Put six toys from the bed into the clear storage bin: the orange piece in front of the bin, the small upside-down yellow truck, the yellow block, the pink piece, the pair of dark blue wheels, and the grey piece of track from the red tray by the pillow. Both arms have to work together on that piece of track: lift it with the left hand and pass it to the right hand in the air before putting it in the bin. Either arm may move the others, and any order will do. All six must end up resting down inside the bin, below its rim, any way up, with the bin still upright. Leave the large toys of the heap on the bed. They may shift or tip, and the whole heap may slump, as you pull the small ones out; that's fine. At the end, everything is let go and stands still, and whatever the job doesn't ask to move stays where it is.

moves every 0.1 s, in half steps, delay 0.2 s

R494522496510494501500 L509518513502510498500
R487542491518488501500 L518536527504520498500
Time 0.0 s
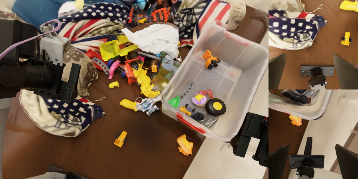C567 R575619259512588546596503471087 L446621301512590543596501471087

R475552484526480502500 L527550538506530496500
R468546478534476501500 L533552538508536493500
R466548481536472501500 L539552535507540491500
R465552485534468503500 L541552535507542491500
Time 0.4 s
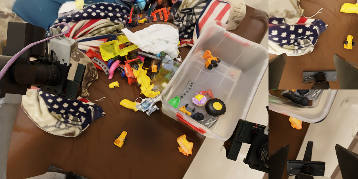C567 R574628258510584553596505474087 L448628306516589543594501465087

R463554489534466503500 L543550537507544491500
R461554493536464503500 L543556539505544492500
R459552495538464501500 L545560539505544492500
R460552497538462501500 L547560538505544490500
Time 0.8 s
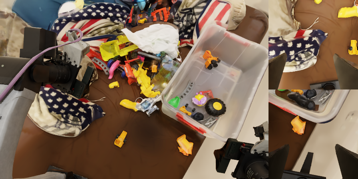C567 R570640255503574568598509485087 L452638313526587543586500449087

R460550499538462501500 L547556538505546490489
R460548501538460501500 L547556538507546489489
R460544503538460501500 L547556538507544489485
R460542507538460499500 L547554534507542489490
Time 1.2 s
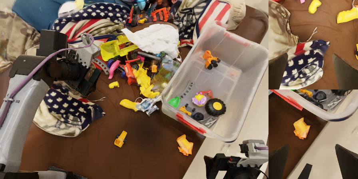C567 R567652253493561579599512500087 L457648321536585539575498434080

R461536509536460499500 L545552533507540491487
R463534509534460499500 L545550531507540491491
R467530511534464499500 L542546529507536491489
R469528512532466498500 L542546527505534490494
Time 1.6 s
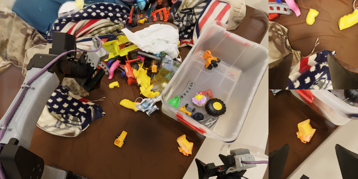C567 R563662253479548585598512517087 L462658327545583534563498422062

R469528512528468500500 L540542523505532492495
R471526512524472500500 L538540521505530492500
R473524512522476500500 L538534521507526491500
R475522512520478500500 L536530521507524491500
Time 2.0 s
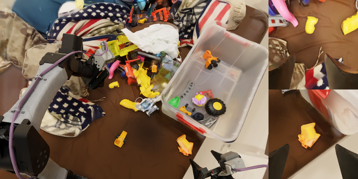C567 R560669255467537587594508532087 L466667332550582528552498414053

R475518512516480501500 L533528517505520492500
R475518510514482503500 L533528515503518492500
R476508506510484503500 L527516510503514492500
R476508506508486503500 L527512508505512492500
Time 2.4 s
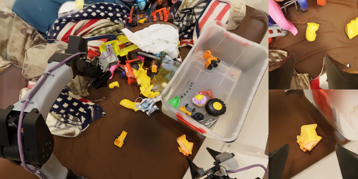C567 R559675257462531587592504539087 L469673335554581525544499410053

R479504508510486501500 L527510510505512492500
R478504506508488501500 L524512504502512494500
R478504504504490504500 L524516502500510494500
R481502508504492504500 L522514504502508494500
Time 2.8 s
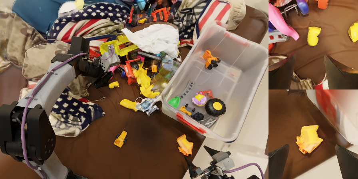C567 R557678258458529586590503543087 L470675336555579525541500409053

R482502505504492506500 L522510504504508494500
R482506505502494506500 L522514500502508494500
R482508505500494506500 L524518498500508494500
R482506505500494506500 L522516498500508494500
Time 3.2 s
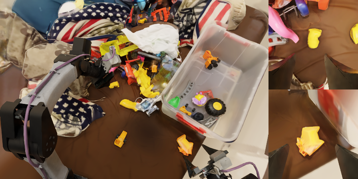C567 R556679259457527586590501544087 L471677337556579525540500409053

R486502503498496506500 L520512498500506494500
R490500501 L518506499500506494500
R492498501 L518504497500506494500
R494498500 L518504497500506494500
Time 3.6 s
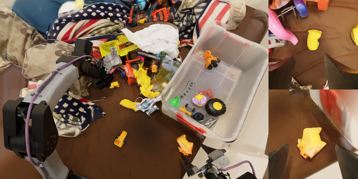C567 R555680259455527585589502546087 L472679337556579524540500408053

R494498500 L518504497500506494500
R494498500 L514504497500506496500
R496498500 L508502499
R496498500 L504500500
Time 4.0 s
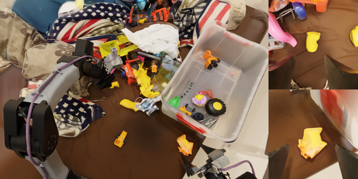C567 R555680259455527585589503546087 L473679337557579524539499408053

hold
hold
hold
hold
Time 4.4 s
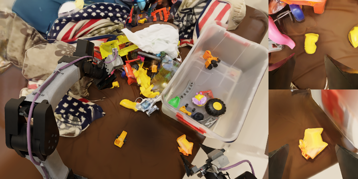C567 R554680260455527585589504546087 L474680337558578522537499407053

R492508505502502500500 L510510501500508500500
R487516511502504500500 L522520498500516500500
R483530511496506504500 L524530502500514500500
R489538511489508509500 L523528506502510500500
R495538510489510509500 L517522511
R499534512490510505500 L513522507
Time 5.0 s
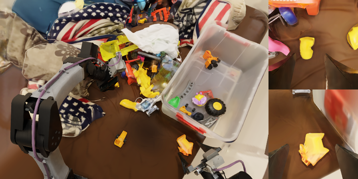C567 R552682262453523585588498548087 L477684336559578518531498405053

R499532510490510505500 L508524501
R501530510492508503500 L506528498
R503526510492508503500 L504526498
R505524508494508500500 L504524498
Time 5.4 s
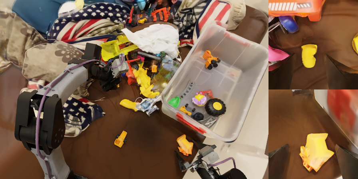C567 R550686264453524585588501548087 L479687337560578519529500404053

R507516508496508500500 L502518498
R507516508494508500500 L498512502
R505518508496508500500 L497508508
R511512509498506498500 L495504508
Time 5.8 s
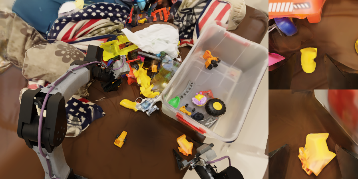C567 R549688265454525585588503547087 L480690338560578518529500404053

R515514507494506500500 L497498510
R515506507496506498500 L497496510
R517502509500506496500 L497496510
R517502509500506496500 L497496510
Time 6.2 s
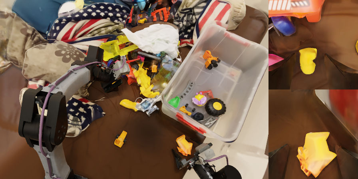C567 R548690265453525585588504547087 L480692337560578517529499404053

R517502509500506496500 L497496510
R517502509500506496500 L497496508500496500468
R517502509500506496500 L494496506500496500468
R517502509500506496500 L496496504500496500483
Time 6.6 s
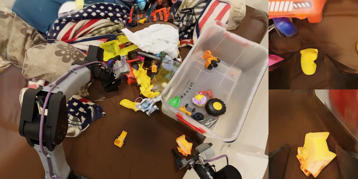C567 R549690266453525585588504547087 L480692338560578517529499404045

R515502507500506496500 L498496502500498500491
R510502503 L498496502500498500491
R506500502 L498496504502500500491
R502500502500502500472 L498496504
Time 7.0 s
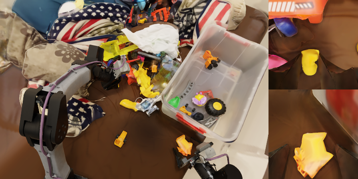C567 R550690266455526585589504546087 L480692338560578518529499404031

R502500500500500500472 L498496502
R498500498500500502484
R496500496500498502492
R496500496500498502492
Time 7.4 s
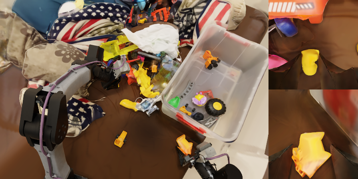C567 R551690267456526586590502545068 L480692338560578518530499404031

R496500496500498502492
R496500496500498502460
R496500496
R496500496
R496500496
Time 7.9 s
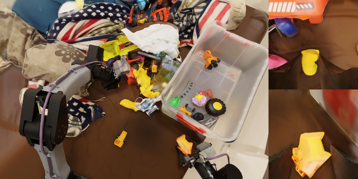C567 R551690267456526586589502545068 L480692338560578518530499404031

R496500498
R496500498
hold
hold
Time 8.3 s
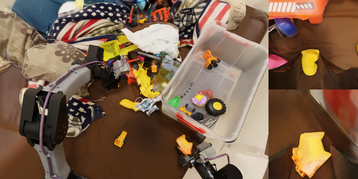C567 R550690267456526586589503545068 L480692338560578518530499404031

hold
R490480497 L494470494
R479460494 L489442487
R469428492 L497398482
R466402499506502494490 L511360489510502497490
R478386496509504491490 L534362499514504497490
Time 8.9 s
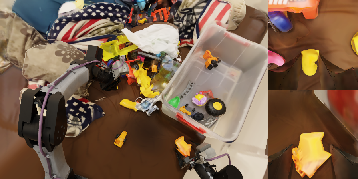C567 R548688265454528585589507546068 L479689335559579514530495405031

R494374496513506489490 L552386500514506497490
R510370503517508485490 L562422493508506497490
R514374501519506484490 L565444487504506500490
R516394501515506485490 L553452490
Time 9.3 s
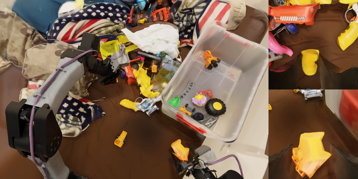C567 R542674260453529584588509546068 L482670335561578517528500404031

R522398498515504485490 L554450492504502498490
R528392496515504483490 L556450492
R528398496517502483490 L553452490502502498490
R530394502519502481490 L557456490
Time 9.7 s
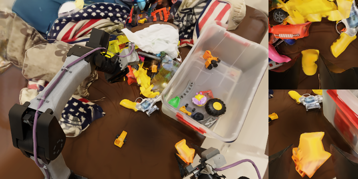C567 R543660258456529585590507544068 L490664334562577517524501403031

R537396505517504481490 L559462489500502498490
R535404507515504481490 L555468490
R539418515511504481490 L563472489498502498490
R544430519507506483490 L571476488496502498490
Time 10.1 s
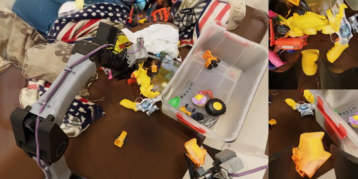C567 R548647258461528588591502541068 L498655333564575518522504403031

R552438528505508484490 L581478486496504496490
R557444532503510484490 L585478483496504496490
R561450535501514482490 L585480483496502494490
R565456537499516482490 L585480483496502494490
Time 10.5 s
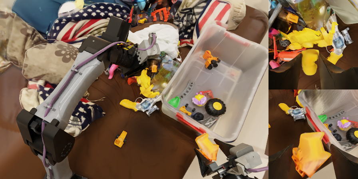C567 R554638261464529589593499538068 L509648332567572518519506402031

R569462539499518482490 L585482483495502492490
R571466539497520482490 L587484483495502492490
R571466539497520482490 L587488481495500492490
R573462540499520482490 L591490479495500490490
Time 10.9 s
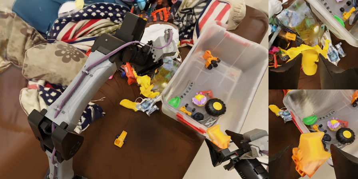C567 R563636268469534589594499533068 L521641330571568517516507402031

R574464542497520482490 L593492479497500490490
R574466542497520484490 L593492483499500488490
R572466543497520484490 L595500483501500488490
R570466543497518484490 L595506483501500488490
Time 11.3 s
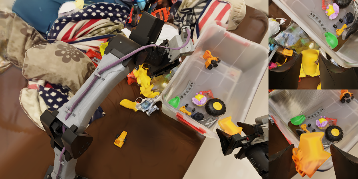C567 R573634275477539589597497526068 L535636327576563516514508401031

R570466545495520486490 L595520483503500490490
R570468545495520488490 L595528485505500492490
R568470543495520488490 L587550489508500497490
R564472543493520490490 L580574494510500503490
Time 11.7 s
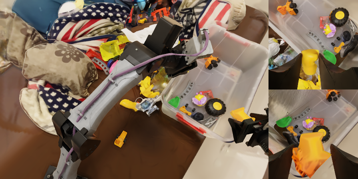C567 R583632282486543589598494518068 L549633325582554518513513402031

R560472545493520490490 L566600503513496513490
R558470548495520492490 L555620508516494523490
R556470550495520492490 L543632515520492531490
R554472550496520494490 L534632519525492534490
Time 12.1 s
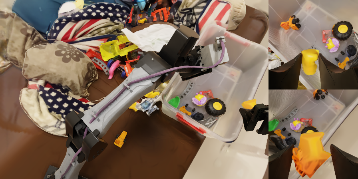C567 R593632289494548588599494510068 L561636325584549523513523404031

R552472552494520494490 L526626522527490538490
R550474554494522496490 L520620523527490540490
R545474557496522496490 L518608523527490540490
R540476555496524496490 L516590523529490538490
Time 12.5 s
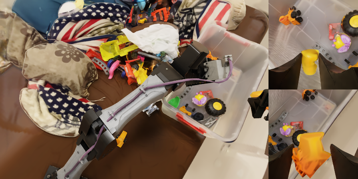C567 R602631297501552585600494503068 L567652328576557531511536407031

R534476555498524496490 L512574521527490532490
R530476556498524498490 L510568519524490528490
R524480554498526500490 L505568516520490527490
R520480553498526500490 L503570514516492525490
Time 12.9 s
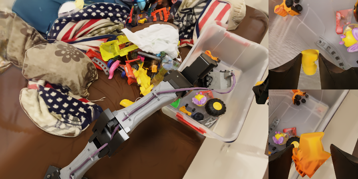C567 R608631306508555583600495494068 L569665331564564541507549413031

R516482549498526500490 L503568508512494521490
R512482549500524500490 L504562506509496517490
R510482545500524500490 L506556500507496511490
R507482544500522500490 L510552495507498508490
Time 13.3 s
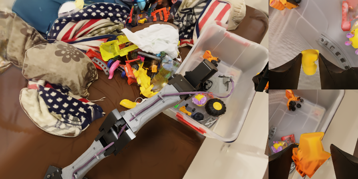C567 R610632315514558580599498484068 L568673334556567548504555417031

R505482542502522500490 L509552489502500506490
R505480540502522498490 L503566482499500510490
R503482534502520498490 L503562482499500510490
R504482532502518498490 L503558482499500508490
